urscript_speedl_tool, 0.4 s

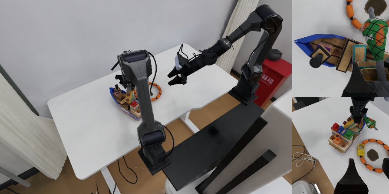R 125 667 679, -75 67 0, 1 0 100, 49. L -93 764 711, 2 99 10, 96 1 -30, 42. Camera 932, 0 77 64, 100 0 0

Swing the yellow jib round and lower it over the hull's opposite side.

speedl(in_tool([0.000, 0.000, 0.000, 0.00, 0.00, 0.00]), a=5) # right
rq_move(153) # right
speedl(in_tool([0.000, 0.000, 0.001, 0.00, -0.47, -0.01]), a=5) # left
rq_move(170) # left
